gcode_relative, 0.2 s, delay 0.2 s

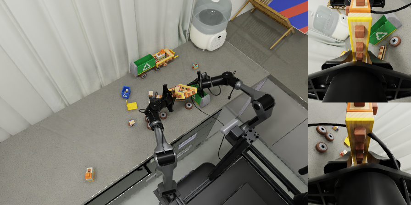R 361 -132 233, 53 81 -24, 61 -16 78, 31. L 371 -12 250, 31 -86 -41, -61 15 -78, 31. Camera -135 486 1302, 43 -30 -85, -58 -81 0

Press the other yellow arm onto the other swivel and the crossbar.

T1 G91 G1 X0.0 Y0.0 Z0.0 A0.0 B0.0 C0.0 S0.0
T2 G91 G1 X-1.3 Y0.4 Z-1.1 A0.0 B-1.2 C-0.2 S0.0
